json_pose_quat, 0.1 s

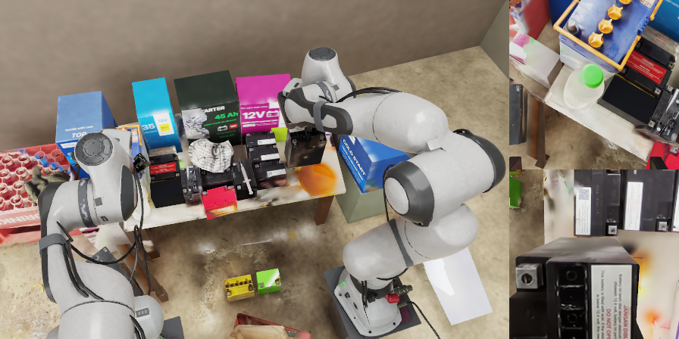R 440 -302 593, -1 3 -100, 100 -9 -2, 68. L 370 249 709, 37 1 -93, 39 -91 14, 87. Camera -267 81 1669, 51 -15 -85, -29 -96 0
{"right": {"position": [0.440, -0.302, 0.593], "rotation": [0.014, -0.740, -0.673, -0.003], "gripper": 0.068}, "left": {"position": [0.370, 0.249, 0.709], "rotation": [0.034, 0.960, 0.211, 0.183], "gripper": 0.087}}

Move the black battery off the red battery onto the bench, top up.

{"right": {"position": [0.440, -0.338, 0.567], "rotation": [0.002, -0.739, -0.673, 0.001], "gripper": 0.027}, "left": {"position": [0.377, 0.206, 0.702], "rotation": [0.044, 0.948, 0.275, 0.152], "gripper": 0.083}}
